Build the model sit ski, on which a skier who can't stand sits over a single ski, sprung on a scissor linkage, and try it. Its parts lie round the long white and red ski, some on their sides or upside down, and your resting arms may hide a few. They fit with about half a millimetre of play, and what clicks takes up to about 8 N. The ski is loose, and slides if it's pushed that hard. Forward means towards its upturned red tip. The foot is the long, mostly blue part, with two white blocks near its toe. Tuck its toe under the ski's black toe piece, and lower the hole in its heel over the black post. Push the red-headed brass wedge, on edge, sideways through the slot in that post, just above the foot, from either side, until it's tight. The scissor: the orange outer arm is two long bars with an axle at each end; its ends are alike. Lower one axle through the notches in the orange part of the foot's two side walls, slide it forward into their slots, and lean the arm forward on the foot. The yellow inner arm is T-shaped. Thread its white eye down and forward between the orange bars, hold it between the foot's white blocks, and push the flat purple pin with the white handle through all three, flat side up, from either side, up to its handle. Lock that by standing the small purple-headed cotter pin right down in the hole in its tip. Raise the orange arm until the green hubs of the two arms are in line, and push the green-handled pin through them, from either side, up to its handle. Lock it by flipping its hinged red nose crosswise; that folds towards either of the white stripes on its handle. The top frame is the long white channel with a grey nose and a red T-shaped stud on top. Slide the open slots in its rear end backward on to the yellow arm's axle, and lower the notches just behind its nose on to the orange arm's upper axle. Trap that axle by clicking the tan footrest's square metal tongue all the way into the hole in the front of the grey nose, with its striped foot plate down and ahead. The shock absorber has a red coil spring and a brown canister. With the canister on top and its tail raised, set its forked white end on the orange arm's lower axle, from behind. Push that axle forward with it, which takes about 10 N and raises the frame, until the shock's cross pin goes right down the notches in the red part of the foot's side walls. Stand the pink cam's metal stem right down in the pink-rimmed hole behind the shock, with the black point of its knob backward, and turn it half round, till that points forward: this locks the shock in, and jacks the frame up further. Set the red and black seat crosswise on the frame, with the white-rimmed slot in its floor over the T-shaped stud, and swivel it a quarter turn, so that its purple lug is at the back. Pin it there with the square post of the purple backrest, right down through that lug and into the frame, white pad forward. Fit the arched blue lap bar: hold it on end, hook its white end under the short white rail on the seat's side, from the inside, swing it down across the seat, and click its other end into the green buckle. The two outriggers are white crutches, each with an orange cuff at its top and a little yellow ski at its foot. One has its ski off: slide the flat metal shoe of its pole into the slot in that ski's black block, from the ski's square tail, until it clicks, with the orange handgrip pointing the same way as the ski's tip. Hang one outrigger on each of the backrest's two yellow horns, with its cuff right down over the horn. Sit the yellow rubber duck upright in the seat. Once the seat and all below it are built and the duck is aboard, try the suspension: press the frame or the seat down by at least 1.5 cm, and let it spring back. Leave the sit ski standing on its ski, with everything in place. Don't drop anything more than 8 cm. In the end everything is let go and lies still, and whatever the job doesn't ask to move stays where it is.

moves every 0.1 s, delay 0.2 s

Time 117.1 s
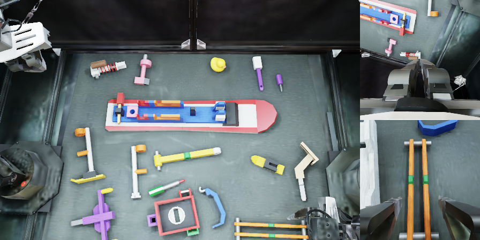C569 R560703254429570504494500400047 L419644336513598518404517478000

hold
R495508500
R490512500
R488513500501500499500
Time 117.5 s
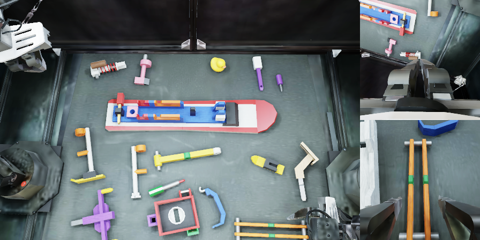C569 R560703254428570504494500400047 L419644336513598518404517478000

R490510499
R490507497
R491505496
R491504496
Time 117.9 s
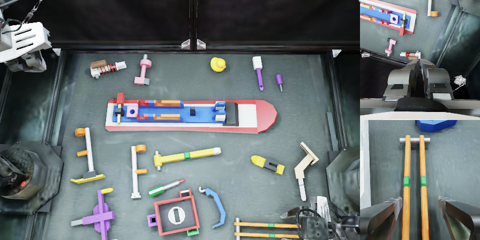C569 R557708255430571506493501400047 L419644336513598518404517478000

R492504496
R491503495
R491503496
R493501496
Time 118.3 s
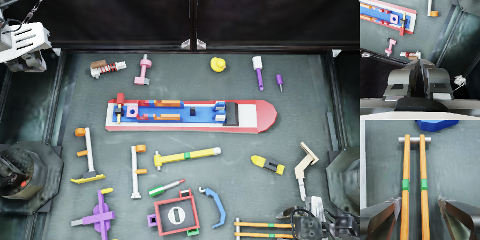C569 R555710255430571505494501400047 L419644336513598518404517478000

R495499496
R497499497
R498499496
R499499498
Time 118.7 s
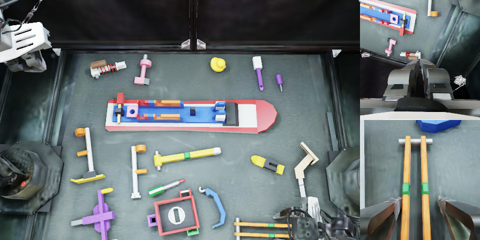C569 R553711255430571505494501400047 L419644336513598518404517478000

R499500497
R499499497
R499499498
R499499498
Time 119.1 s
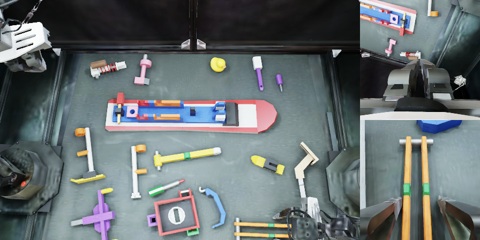C569 R553711254429571505494501400047 L419644336513598518404517478000

R499499498
R499499498
R499499498
R499499498
R499499498
R499499498
R499499497
R499499498
R499499498
R499499498
R499499498
R499499498500499500460
R499499498500499500460
R499499499500500501467
R500499499500500501469
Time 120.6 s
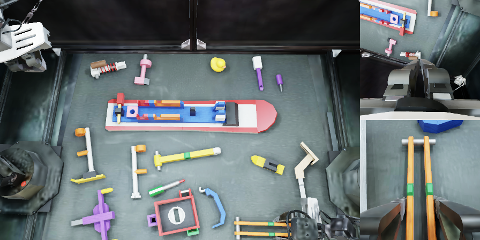C569 R553711254430571505494501400033 L419644336513598518404517478000

R500500499500500500469
R499499499500500500469
hold
hold
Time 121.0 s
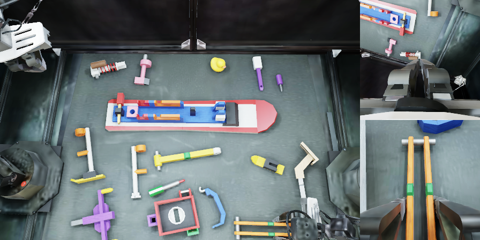C569 R553711254429571505494501400033 L419644336513598518404517478000

hold
hold
hold
R498493499
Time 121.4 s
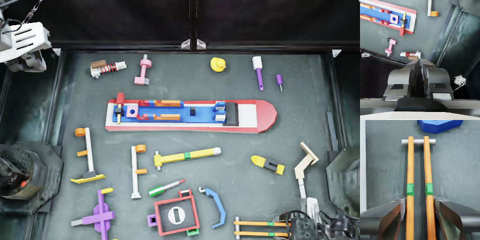C569 R553711254430571505494501400033 L419644336513598518404517478000

R498488500500500502490
R496476500
R495468500500502503490
R487461487494500502490
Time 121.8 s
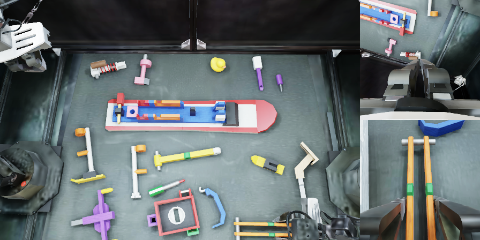C569 R553707254429570505495502400033 L419644336513598518404517478000

R479459474489498502490
R469459464486495503490
R462460460485494505490
R463467464487493505490
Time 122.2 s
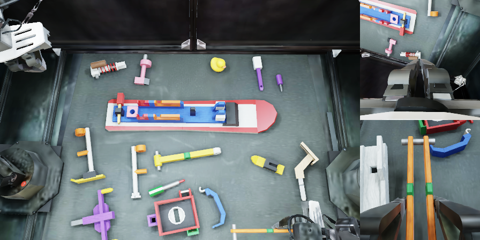C569 R546694247427569497499494400033 L419644336513598518404517478000

R466472470490493505490
R468477474492494505490
R468477477493494504490
R467477478493493504490
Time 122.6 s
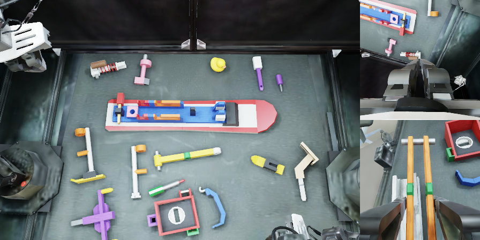C569 R534685236424563482507480402033 L419644336513598518404517478000

R465477480493493504490
R476483486495495503490
R475483489496495503490
R470480488496493503490
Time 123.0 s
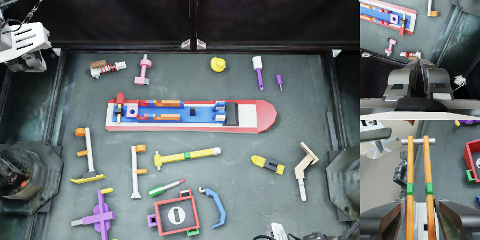C569 R524678230424558472515473405033 L419644336513598518404517478000

R464477489495492503490
R473482493496495502490
R473483497498494502490
R469482499499493502490
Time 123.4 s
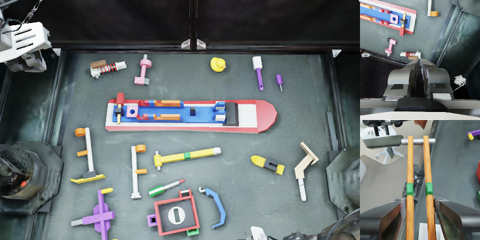C569 R514673227425555463522469408033 L419644336513598518404517478000

R462479502499492502490
R471483503499494501490
R473486509501494500490
R471487515502494499490
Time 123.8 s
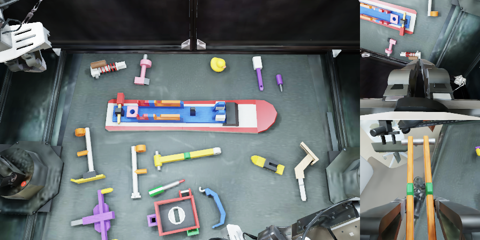C569 R503668227428554456530468410033 L419644336513598518404517478000

R465486522503494498490
R474489518502496499490
R479492521503497498490
R479492525504496498490
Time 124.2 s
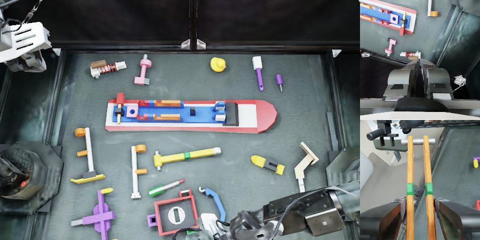C569 R494666233433558453535469412033 L419644336513598518404517478000

R476493533505497496490
R481493527503499498490
R485494527504499497490
R486494530504499496490
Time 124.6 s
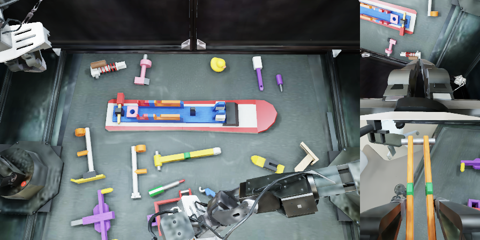C569 R487666242438563454537472411033 L419644336513598518404517478000

R486495537505500495490
R488494530504501497490
R491495529504501497490
R492496532504501496490
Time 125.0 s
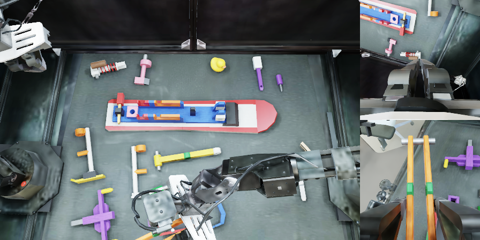C569 R484668253443570457537475410033 L419644336513598518404517478000

R491497539505502495490
R493496532504503497490
R495493531504503497490
R496494533504503496490
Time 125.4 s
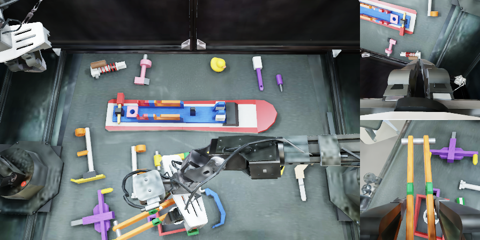C569 R482669265448577462534478409033 L419644336513598518404517478000

R496496540505503494490
R496495533504503497490
R499494532504504496490
R500494535504504496490
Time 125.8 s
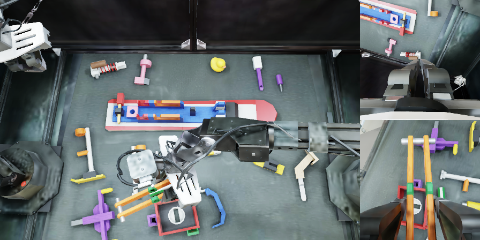C569 R482671276453582468531481407033 L419644336513598518404517478000

R501495539505505495490
R500493531504504497490
R501493531504505497490
R503493533504505496490
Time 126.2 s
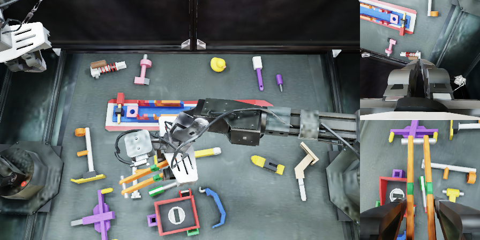C569 R483672288459588475525485405033 L419644336513598518404517478000

R505494539505506494490
R503492531503505497490
R504492531503505497490
R506492533504506496490
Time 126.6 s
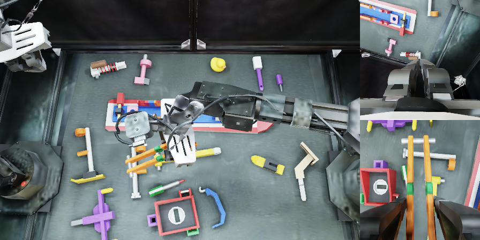C569 R485673300465592481520488403033 L419644336513598518404517478000

R509493539505507494490
R505492529503505497490
R507492528503505497490
R509491531504506496490
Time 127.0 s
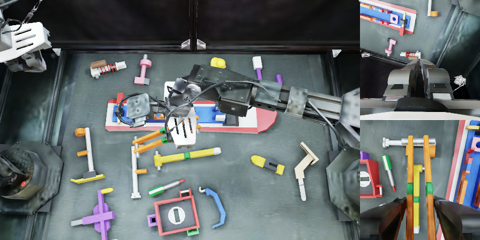C569 R488674311471595487513491401033 L419644336513598518404517478000

R512490538505508495490
R509491530504507496490
R509491528504506497490
R509492525503506496490
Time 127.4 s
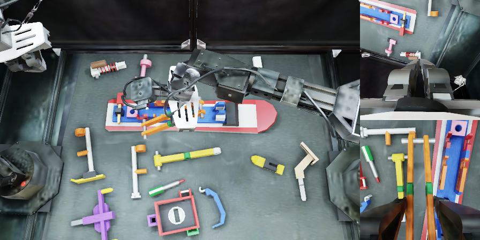C569 R492674322478597494506495400033 L419644336513598518404517478000

R508492524503506497490
R508493523503506497490
R507493519503505498490
R505494515502504498490
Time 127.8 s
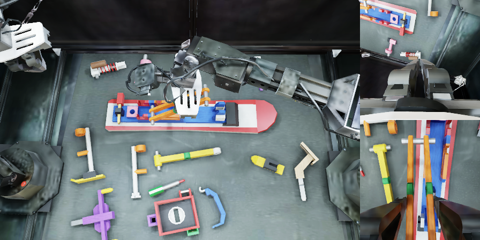C569 R496674330485599498500498400033 L419644336513598518404517478000

R502492510501503500490
R500494506501502500490
R499497505501502499490
R499499504
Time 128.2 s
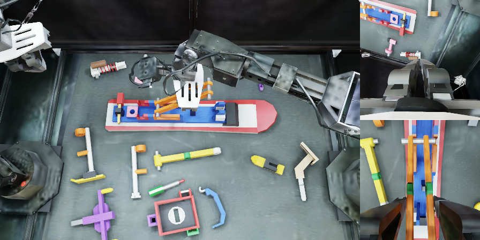C569 R498676333489599499498499400033 L419644336513598518404517478000

R498498503501502499490
R497497501
R497496501501501500490
R497495499
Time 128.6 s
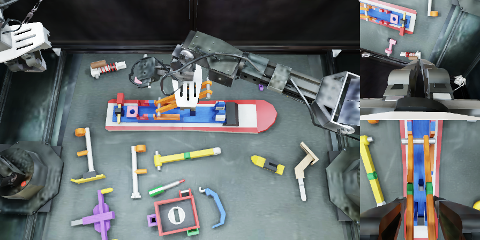C569 R498678335493600500496500400033 L419644336513598518404517478000

R497493500
R497492499
R497492498
R497491498
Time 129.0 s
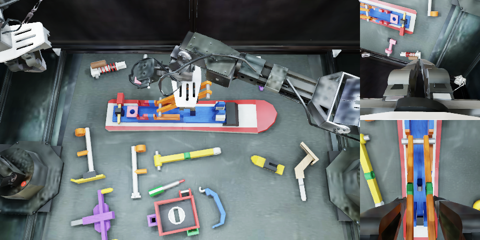C569 R498679335494600500496500400033 L419644336513598518404517478000

R497491498
R497491498
R497491498
R498492499
R498493499
R499494499
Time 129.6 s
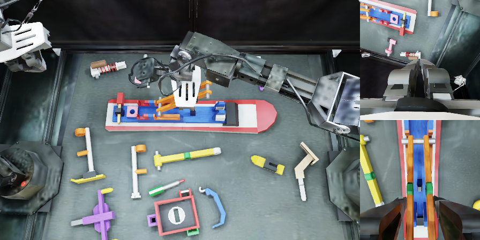C569 R498679335494600500496500400033 L419644336513598518404517478000

R500495499
R500495499
R500495499
R500495499
R500495499
R500495499
R500497499
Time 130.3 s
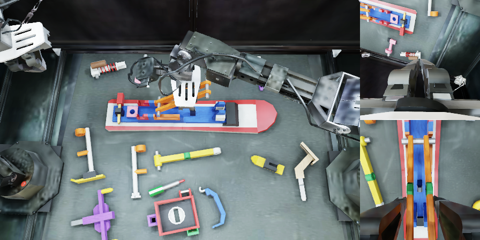C569 R497678335493600500496500400033 L419644336513598518404517478000

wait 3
R501502499
R501504500500502500490
R502506501
R502507500
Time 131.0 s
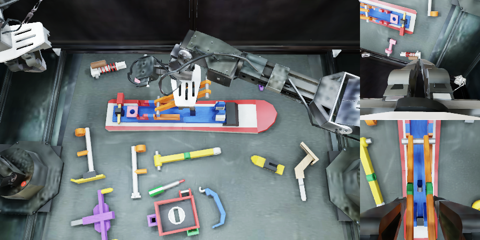C569 R497677335492600501495500400033 L419644336513598518404517478000

R502508499
R502507500
R502506500
R502504500
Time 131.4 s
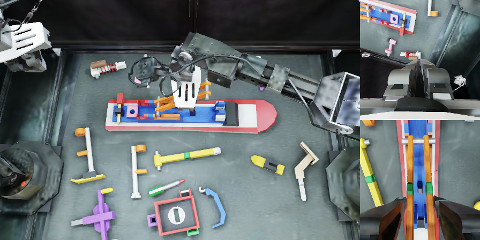C569 R497679335492600501494500400033 L419644336513598518404517478000

hold
R502502500
R502502500
R502502500
R502502500
R501502500
R501502500
R502502500
R502502500
R502502500
R501502500
R502502500
R502502500
hold
R502502500
hold
R502502500
R503503501
R504503501
R503502502
R502502502
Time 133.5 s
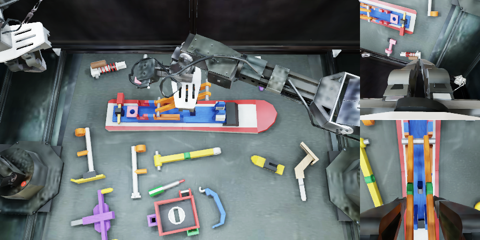C569 R497680335492600501494500400033 L419644336513598518404517478000

R502502502
R502502502
R502502502
R502501502
R502502502
R502501502
R502502502
R502502502
R502501501
R502501502
R502502502
R502501502
R502503501
R501504499
R502505497
R501506496
R501505498
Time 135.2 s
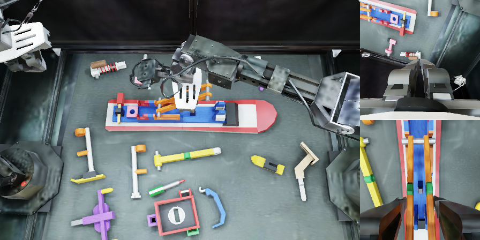C569 R498681334492600501494500400033 L419644336513598518404517478000

R501505501
R502505504
R502506505
R502507506
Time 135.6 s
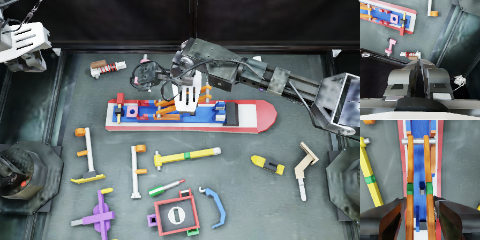C569 R497681334491600501494500400033 L419644336513598518404517478000

R502508505
R503509506
R503510507
R504511508
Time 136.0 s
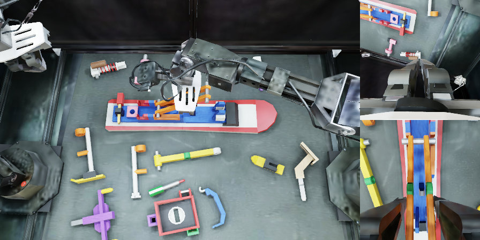C569 R497681334491600501494501400033 L419644336513598518404517478000

R504513508
R504515507
R504518504
R504520503500500497490
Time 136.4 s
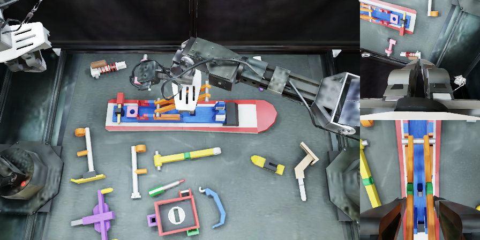C569 R497682335490599502494501400033 L419644336513598518404517478000

R503520501
R503520501
R504521501
R504519501499500497490
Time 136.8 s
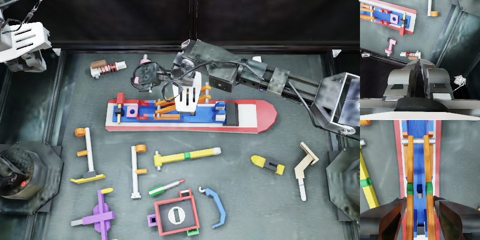C569 R497685335490599502494502400033 L419644336513598518404517478000

R504518501499500497490
R504519500499500497490
R504519500499500497490
R503516500499500497490
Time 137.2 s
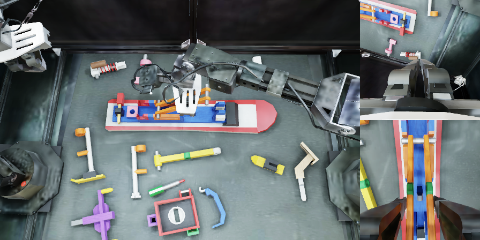C569 R497687335489599502494502400033 L419644336513598518404517478000

R503514501499500497490
R503513501499500497490
R503513500499500497490
R503512501
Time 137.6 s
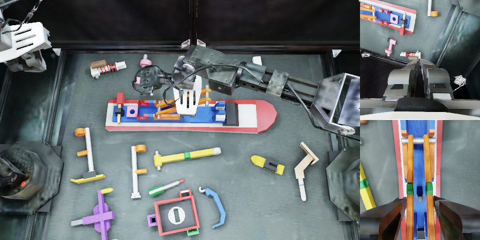C569 R497688335490599502494502400033 L419644336513598518404517478000

R503512500499500497490
R503512501
R503513501499500497490
R503512501
R503512501
R503512500499500497490
R503512501
R503512501
R503512501
R502512501
R503512502
R502511501
R503511501
R502511501
R504510501
R506507502
R508506501499500499490
R510504501
R511502501499500500490
R510500501
R510505501500499506490
R511510501500499512490
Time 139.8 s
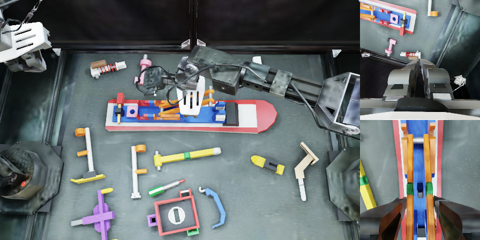C569 R500688335490599502494501400033 L419644336513598518404517478000

R511513501500499516490
R511513500499500516490
R508509500499500511490
R506509500499501510490
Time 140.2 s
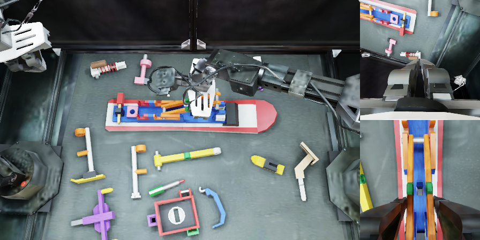C569 R503691335474596502495501400033 L419644336513598518404517478000

R504510501500500510490
R504510501500500510490
R504510501499501509490
R504510500499501509490
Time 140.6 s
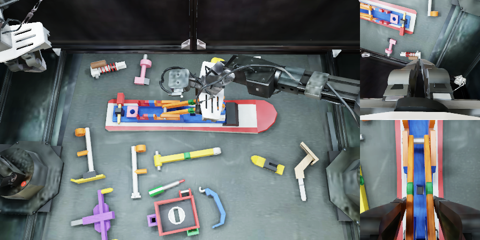C569 R504694335462592502495501400033 L419644336513598518404517478000

R504510500499501509490
R504508501499501507490
R503506500499501504490
R502504501
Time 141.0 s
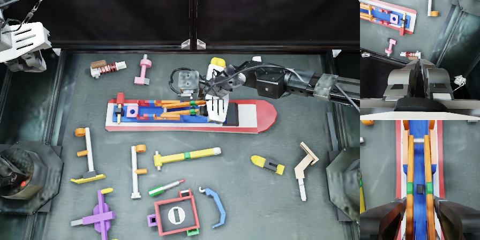C569 R505696334452588502495500400033 L419644336513598518404517478000

R502503501
R502504501
R502504501
R502503501
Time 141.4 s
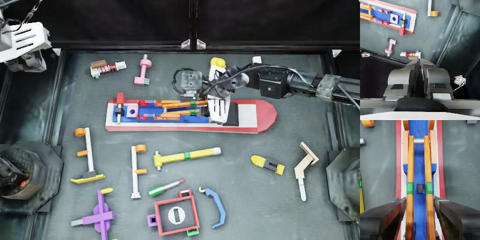C569 R505696334451587503495500400033 L419644336513598518404517478000

R502504501
R502503501
R502503501
R502503501
R503504501
R502504500
R502503500
R502502501
R502503501
R502503500
R501501500
R499499499500500500490
R499499500500500500514
R499499501500500500511
R499499501500500500509
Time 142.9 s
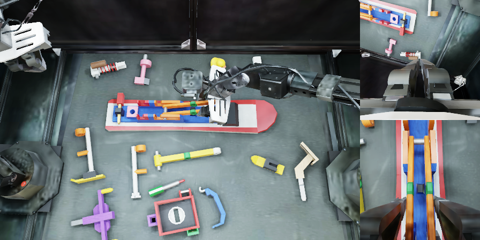C569 R505696334450587503495500400033 L419644336513598518404517478000

hold
hold
R499501501
R499501501
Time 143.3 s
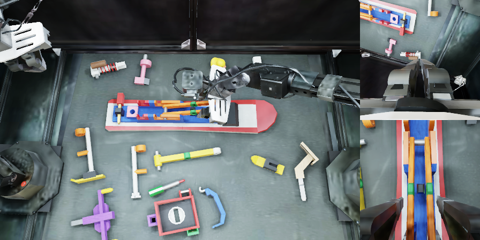C569 R505695334450587503494500400043 L419644336513598518404517478000

R499501501
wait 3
R500502501
R501503501
R501503501
R500503499
R501503501
R500503500
hold
R500503500
R502500500
R503498500
R510485501
R517473501
R529468508495508497500
R538472515490514494500
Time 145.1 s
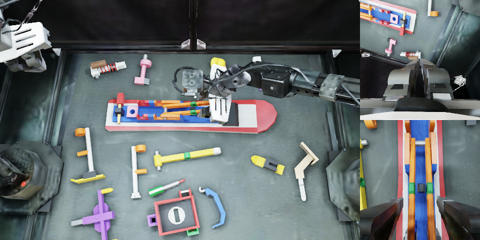C569 R507691334450587502495500400043 L419644336513598518404517478000

R540480518489517491500
R536483520489518491500
R532486517490518492500
R532487517490518492500
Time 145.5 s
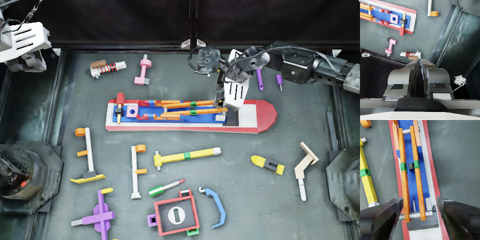C569 R519683339458591499475488404043 L419644336513598518404517478000

R531489519491518491500
R529490519491518491500
R526493520492518491500
R524496523492519491500
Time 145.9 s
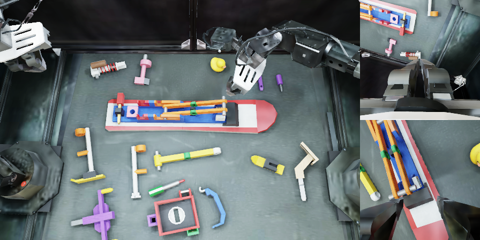C569 R530679345467594496452480414043 L419644336513598518404517478000

R522501525491519490500
R521504527491519490500
R520507528492519489500
R518509529492519489500
